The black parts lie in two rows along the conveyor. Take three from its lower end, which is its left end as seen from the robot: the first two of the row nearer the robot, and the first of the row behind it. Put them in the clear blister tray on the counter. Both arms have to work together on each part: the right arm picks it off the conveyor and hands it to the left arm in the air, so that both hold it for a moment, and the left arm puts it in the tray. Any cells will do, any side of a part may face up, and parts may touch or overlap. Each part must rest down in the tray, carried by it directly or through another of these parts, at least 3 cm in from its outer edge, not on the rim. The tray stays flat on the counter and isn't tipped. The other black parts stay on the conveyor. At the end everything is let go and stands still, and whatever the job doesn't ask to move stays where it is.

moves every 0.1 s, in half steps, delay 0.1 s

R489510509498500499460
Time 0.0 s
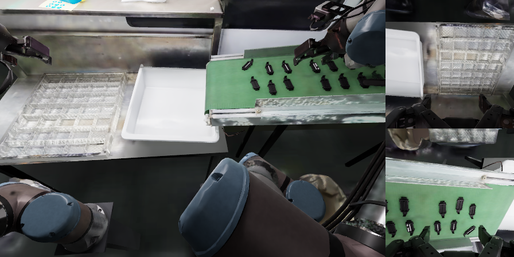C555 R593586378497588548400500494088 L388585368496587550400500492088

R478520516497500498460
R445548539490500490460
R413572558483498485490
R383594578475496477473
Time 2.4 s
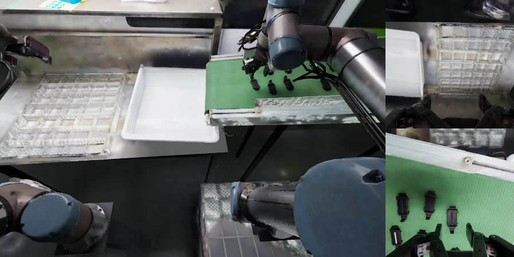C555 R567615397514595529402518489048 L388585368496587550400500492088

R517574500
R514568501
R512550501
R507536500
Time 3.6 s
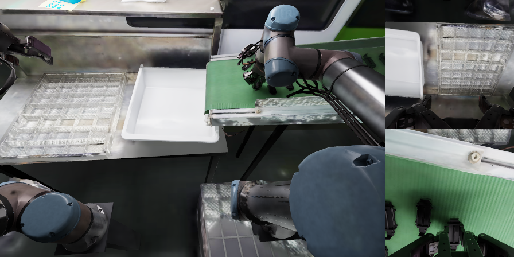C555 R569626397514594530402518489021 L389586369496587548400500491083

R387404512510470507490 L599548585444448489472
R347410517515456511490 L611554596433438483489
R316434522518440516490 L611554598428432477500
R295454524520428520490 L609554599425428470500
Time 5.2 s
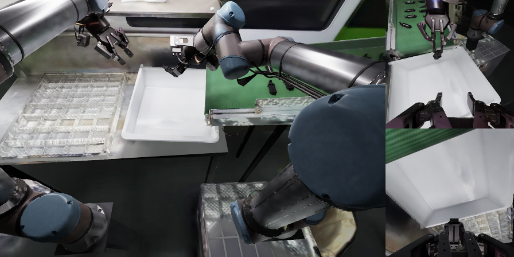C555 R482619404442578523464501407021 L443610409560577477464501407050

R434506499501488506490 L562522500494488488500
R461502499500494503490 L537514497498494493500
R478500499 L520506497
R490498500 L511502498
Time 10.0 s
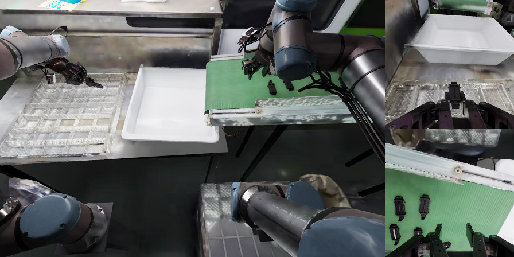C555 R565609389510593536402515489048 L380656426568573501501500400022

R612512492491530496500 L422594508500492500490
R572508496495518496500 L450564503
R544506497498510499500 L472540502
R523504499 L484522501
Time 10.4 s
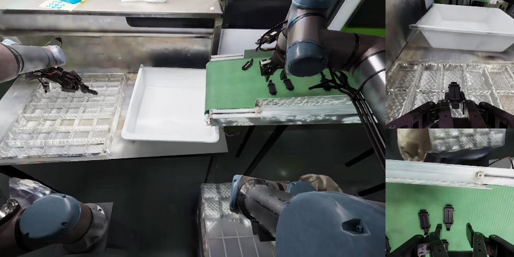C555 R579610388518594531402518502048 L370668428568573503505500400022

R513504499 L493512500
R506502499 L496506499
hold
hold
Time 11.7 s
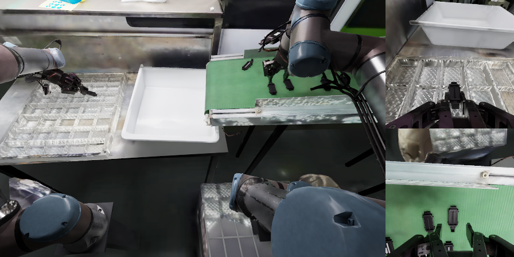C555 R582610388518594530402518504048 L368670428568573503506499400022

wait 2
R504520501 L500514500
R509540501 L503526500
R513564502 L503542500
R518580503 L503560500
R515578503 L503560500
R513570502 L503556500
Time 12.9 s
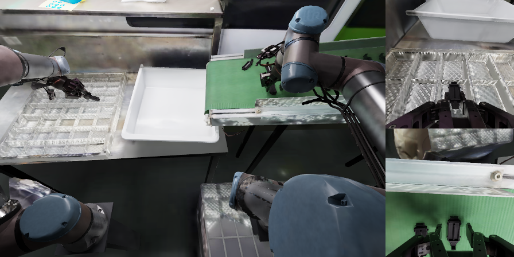C555 R584623389518594530402518503048 L369679428568573504506500400022

R503510500500498500460 L500510500500502500513
R503506500 L500506500500500500513
R496486499499500502465 L503488500500500500513
R488466499499500502479 L506468499
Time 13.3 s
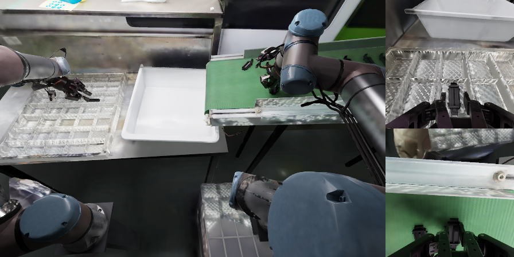C555 R584625389518594531402518503021 L369680428568573503505500400036

R448434507502492501479 L524422498
R408406514505484504479 L542378493500502500500
R355408526511466505490 L574344490500508500515
R316420535514450508490 L601324484501512498515
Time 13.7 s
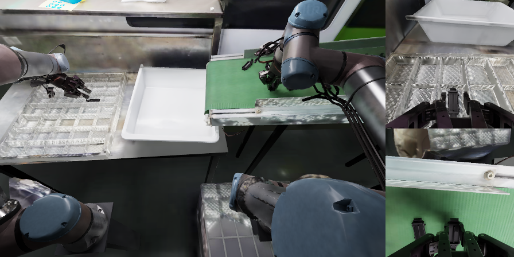C555 R579619389516594531401517500021 L371673427568573503505500400035

R286446542518434513490 L627322479501518498515
R268468546520420517490 L646322473501520498515
R258486546522410521490 L662332467500524497506
R254500546522402524490 L672340464500526497500
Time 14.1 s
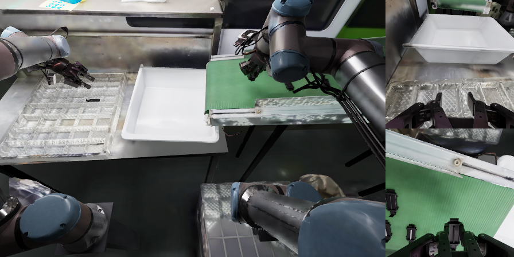C555 R556612394503592540404513477021 L385652425569573499498500400051

R251512543520398527490 L683352460500528497500
R250520541519394529490 L690358460500528497500
R249528535515396531490 L697368458500528497500
R250530531512396531490 L701376456500528497500
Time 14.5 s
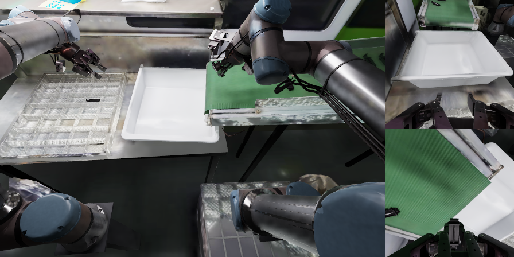C555 R526613400476587543420507440021 L406635421569572491487500401050

R251532526510404530490 L706386452500526497500
R253534520507410528490 L707396450500524497500
R272530514505426524490 L691414451500520497500
R293526510503438520490 L677428454500514497500
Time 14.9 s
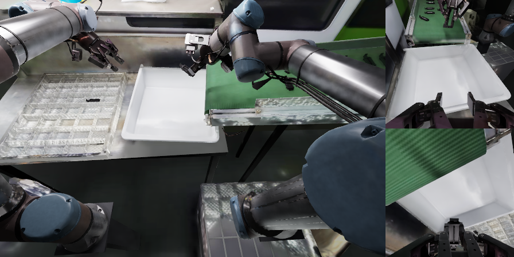C555 R497617404450581531450502413021 L431621416568571483476500403050

R336520504501458513490 L640450461501510498500
R374514500501474508490 L607466469
R420508498499486504490 L568478478
R451504499500494503490 L541486485
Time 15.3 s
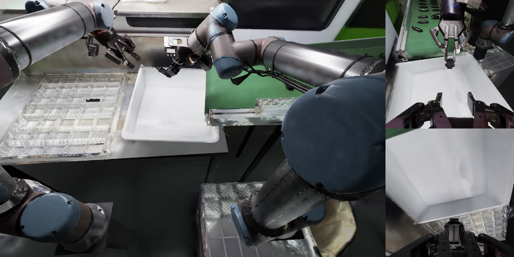C555 R476620404440577520469500405021 L449615411567571479471500404050

R473500500 L521492491
R486500499 L511494495
R493498500 L504496498
R496498499
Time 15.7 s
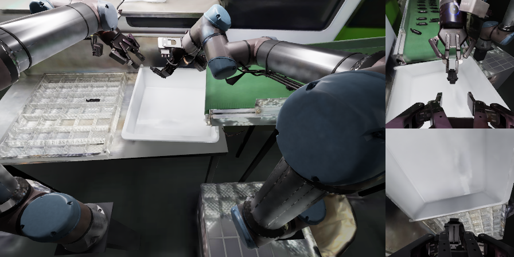C555 R472621404439577519470500404021 L452614410567571479470500405050

hold
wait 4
L515508496
L533514492
L557522487
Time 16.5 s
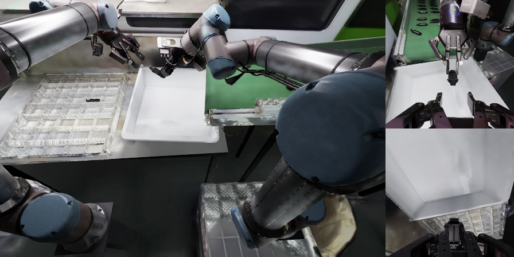C555 R471620404438577519470500404021 L453613410567571479471500404050

L576526481
L576526481
L571524480
L555520483500500500460
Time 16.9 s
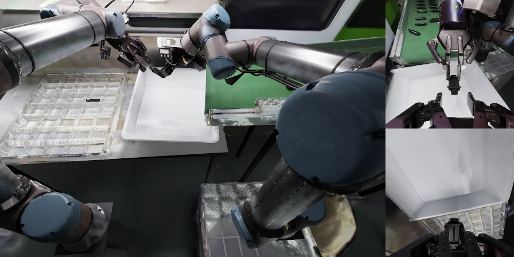C555 R471620404438577519470500404021 L460616408567571479471500404050

L539514487500500500460
L526510492500500500460
L515506496
L510502497500500500460
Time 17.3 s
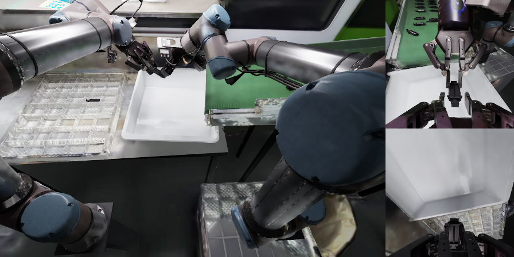C555 R471620404439577519471500404021 L465618407567571479471500404032

L506502499500500500476
L504500498500500500478
L504500498500500500478
L504500498500500500478
L504500498
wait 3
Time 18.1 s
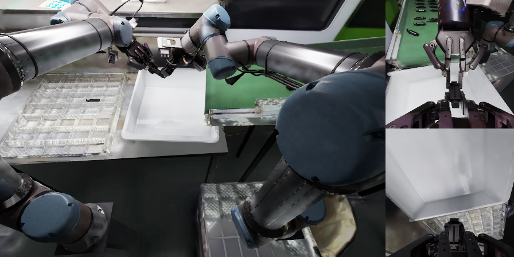C555 R471621404439577519470500404021 L466618407568571480471500404022

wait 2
R497498500500500500527
R497498500500500500527
R498498499500500500527
R500498500500500500527
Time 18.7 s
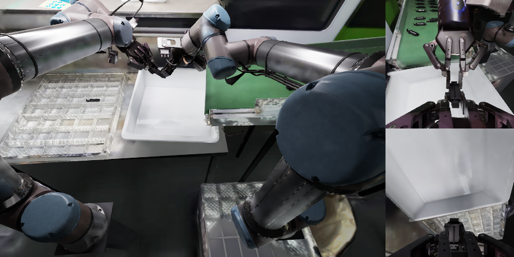C555 R471621404439577519470500404024 L466618406568571480471500404022

R514492501500500500521 L488502499
R530486500500500500505 L473502500
R573472509500522497500 L433510501500496500490
R614462516499544494500 L394516502500494500490
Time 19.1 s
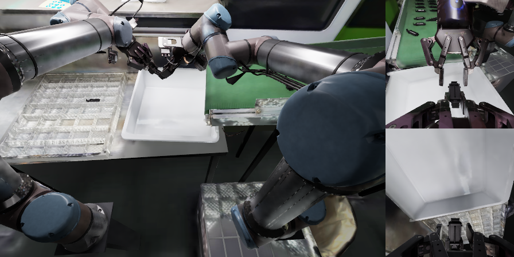C555 R473620404439577519470500405048 L465618406568571480471500404022

R643458528498570489500 L356530504499490502490
R663458537497588488500 L329540504499486502490
R663462545496602485500 L313552505499484502490
R662466549495608486500 L304560503500482503490
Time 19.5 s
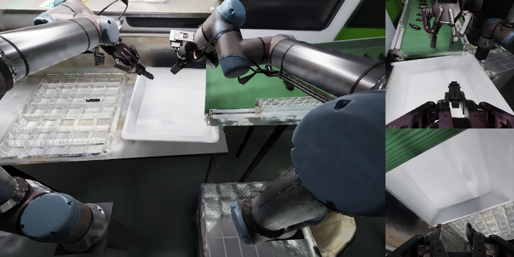C555 R488615407448579532448501415048 L450621407568571482474500403022

R654472550493612485500 L302570504500480503490
R649476550492614487500 L302578504500478503490
R646480552491614489500 L302586504500478503490
R639480550490614490500 L304592503499478502490
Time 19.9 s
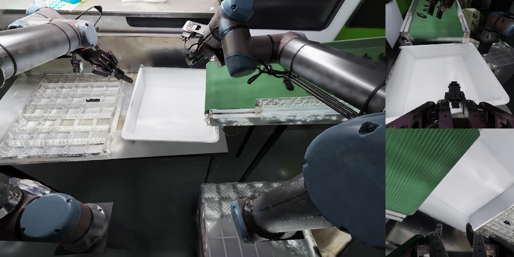C555 R507612413472583548416503446048 L427629408569572488482500402022

R639484550489614492500 L307598503500478503490
R638490549487614491500 L310604503499478502490
R642494546486614492500 L314612503500478503490
R645496546485614494500 L317618503500478503490
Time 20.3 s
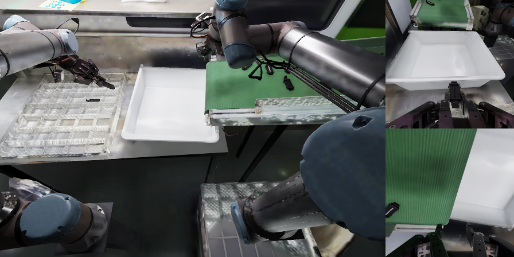C555 R524610419500586550401505491048 L404640408569572494492500400022

R655500546485614497500 L328626501500480503490
R663506545484614498500 L338632501499482502490
R661510538486602499500 L362628499499486502490
R658516531487590501500 L384620500499488502490
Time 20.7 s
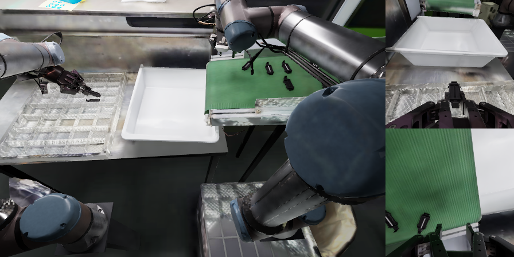C555 R541610425523589539407508537048 L383654409569573500500500400022

R630516523490568500500 L416596500500492500490
R604516514493550500500 L440576501500494500490
R569512508496532499500 L463552500
R541508505497518500500 L477532501
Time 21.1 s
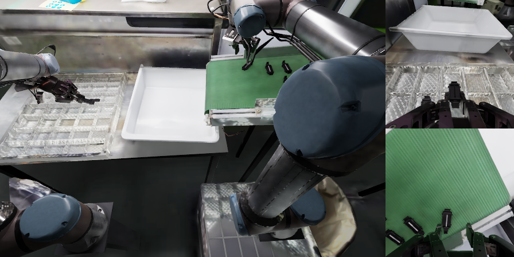C555 R558611428533591526423510563048 L372666409568573503504500400022

R522504504500510500500 L487518501
R510502503 L493510500
R506502502 L496506499
L497504500
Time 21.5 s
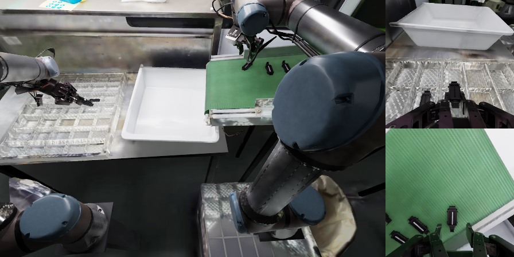C555 R561612428535591524427510568048 L370669409568573503505500400022

L497504500
hold
hold
hold
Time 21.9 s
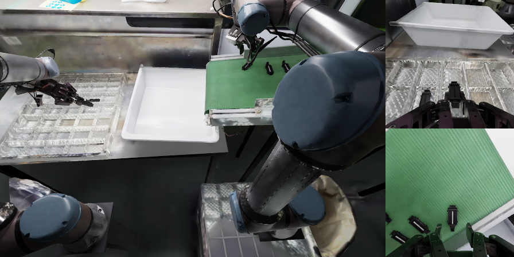C555 R562612428535591524428510568048 L370669409568573503505500400022

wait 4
R504520501499498502500 L503514500
R509538501 L503530500
R513562502 L504546501
R516578505 L503562500
R515576503 L503560500
